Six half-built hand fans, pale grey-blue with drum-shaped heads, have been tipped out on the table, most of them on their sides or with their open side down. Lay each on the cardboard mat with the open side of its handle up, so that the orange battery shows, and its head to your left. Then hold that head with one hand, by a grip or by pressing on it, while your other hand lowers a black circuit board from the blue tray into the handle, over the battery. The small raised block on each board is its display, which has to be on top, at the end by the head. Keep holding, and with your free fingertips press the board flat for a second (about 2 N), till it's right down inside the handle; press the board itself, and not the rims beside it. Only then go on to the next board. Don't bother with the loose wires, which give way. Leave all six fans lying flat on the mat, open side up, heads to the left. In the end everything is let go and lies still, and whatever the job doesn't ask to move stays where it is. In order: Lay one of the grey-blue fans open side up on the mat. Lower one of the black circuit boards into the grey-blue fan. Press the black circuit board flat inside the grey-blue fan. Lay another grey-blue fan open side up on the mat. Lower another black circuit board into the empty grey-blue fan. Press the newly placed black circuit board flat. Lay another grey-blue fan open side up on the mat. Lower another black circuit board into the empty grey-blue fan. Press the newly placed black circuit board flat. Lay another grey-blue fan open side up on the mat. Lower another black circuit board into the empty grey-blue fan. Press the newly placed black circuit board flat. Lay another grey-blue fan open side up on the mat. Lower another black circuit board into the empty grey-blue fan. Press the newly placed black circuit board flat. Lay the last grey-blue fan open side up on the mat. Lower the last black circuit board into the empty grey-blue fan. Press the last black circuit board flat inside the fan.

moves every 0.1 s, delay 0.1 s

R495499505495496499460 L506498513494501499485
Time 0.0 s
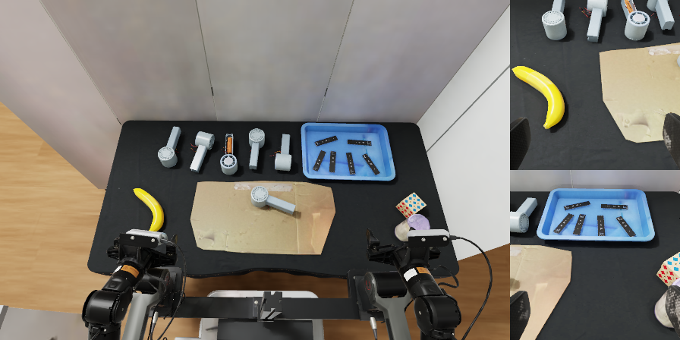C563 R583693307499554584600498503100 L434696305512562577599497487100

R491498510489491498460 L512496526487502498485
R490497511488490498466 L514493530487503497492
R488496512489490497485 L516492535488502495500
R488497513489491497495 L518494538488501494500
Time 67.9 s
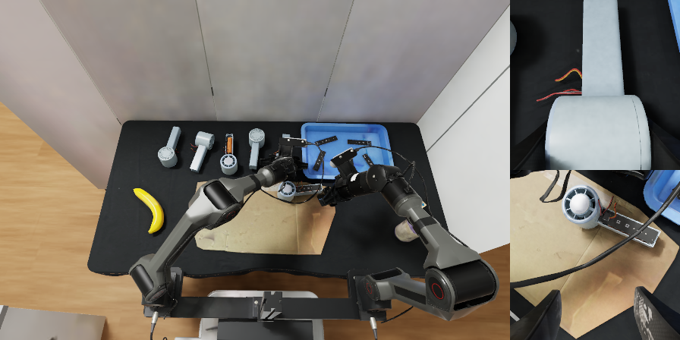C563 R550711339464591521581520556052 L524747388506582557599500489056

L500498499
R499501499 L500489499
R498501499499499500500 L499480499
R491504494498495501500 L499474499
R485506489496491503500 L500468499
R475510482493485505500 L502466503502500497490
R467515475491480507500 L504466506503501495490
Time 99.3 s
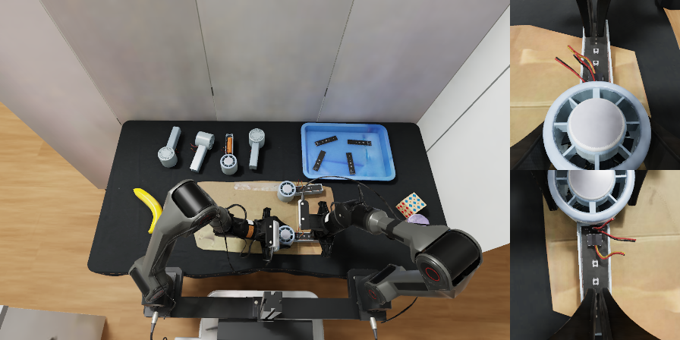C563 R544740316475597502503499600000 L526746317586552498498500400059

R500507499
R500507499
R501507498
R501506497
R501506497
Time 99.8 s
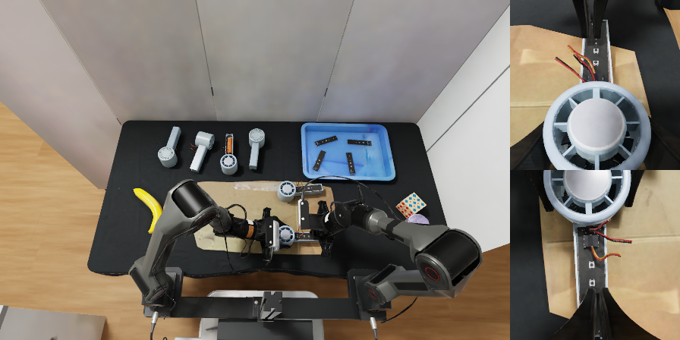C563 R543740317475597503503498600000 L526746317586552498498500400059

R501506497
R501506497
R501505497
R500503498
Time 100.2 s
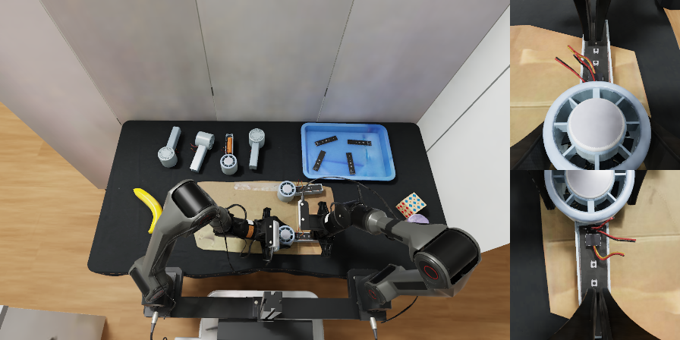C563 R544741316475597502503498600000 L526746317586552498498500400059

hold
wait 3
R500502499
R501505499
R501506499
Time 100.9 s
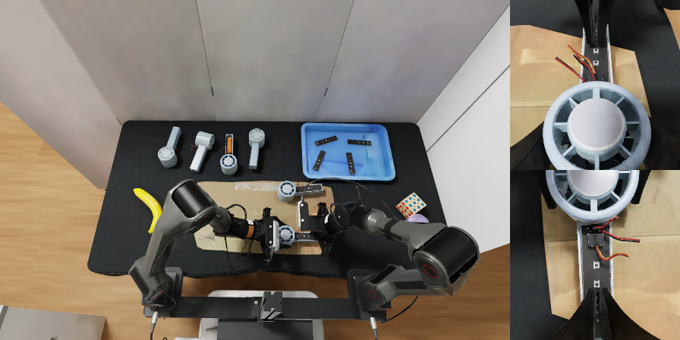C563 R544742316476597502503499600000 L526746317586552498498500400059

R500506499
R501505500
R501506499
R502505499
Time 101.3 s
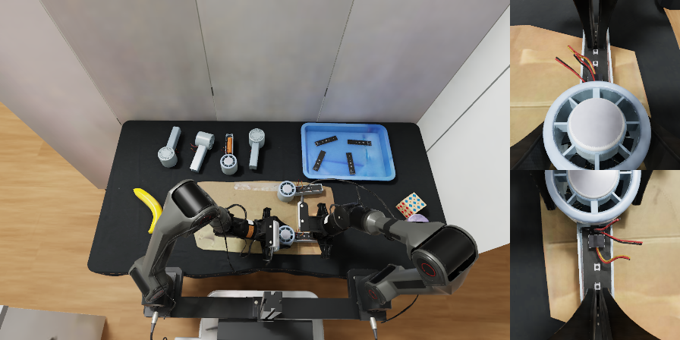C563 R543743316475597503503498600000 L526746317586552498498500400059

R502505499
R502505499
R502505499
R502505499
R502505499
R502504499
R502504499
R502505499
R502505499
R502504499
R502504499
R502504499
R502504499
R502504499
R502504499
R502504499
R502504499
R502504499
R502505498
R502504499
R502504499
R502504499
R502504499
R502504499
R502499498
R502493498
R502483498 L500500501500500499490
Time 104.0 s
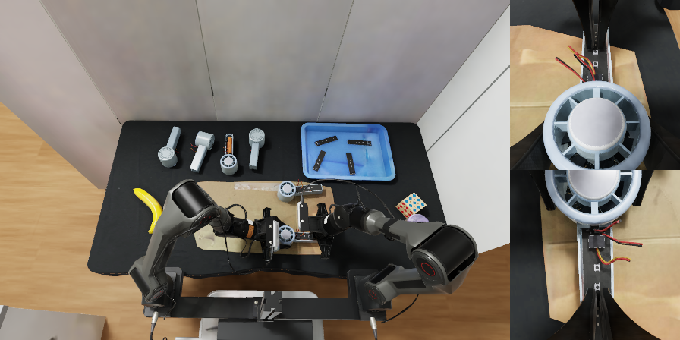C563 R543743316475597503502498600000 L526746317586552498498500400059

R502474499 L500501501
R501470500 L500501501500500499529
R501471501 L500501500500500499529
R501480501 L500500500500500499525
